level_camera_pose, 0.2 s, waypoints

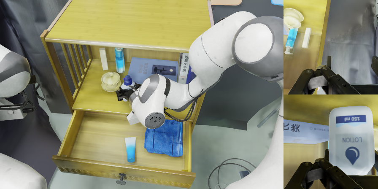R -64 734 691, -31 43 85, -94 0 -35, 70. L -400 520 519, 3 66 75, -99 9 -4, 70. Camera 960, 0 75 66, 100 0 0
R484683423469543585406500465070 L400630380503566575401509496070

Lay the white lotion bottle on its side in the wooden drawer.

R485678422470543585406500466029
